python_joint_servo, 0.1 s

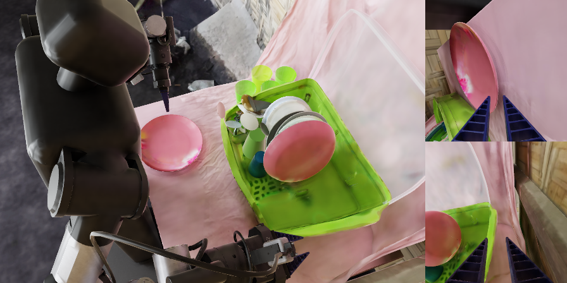R joints 26 -22 -51 -148 -67 57 -89, 327 -415 298, 96 -4 -29, -9 -99 -15, 31. L joints 1 58 -9 -98 105 80 -77, 203 219 43, -20 -72 -67, 17 64 -74, 22. Camera 88 -497 1026, 19 47 -86, 93 -38 0
right.servo_j([0.450, -0.380, -0.898, -2.589, -1.161, 0.998, -1.558])
right.gripper.move(0.031)
left.servo_j([0.023, 1.020, -0.164, -1.714, 1.831, 1.401, -1.346])
left.gripper.move(0.022)

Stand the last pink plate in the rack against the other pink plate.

left.servo_j([0.017, 0.976, -0.209, -1.726, 1.783, 1.363, -1.357])
left.gripper.move(0.021)
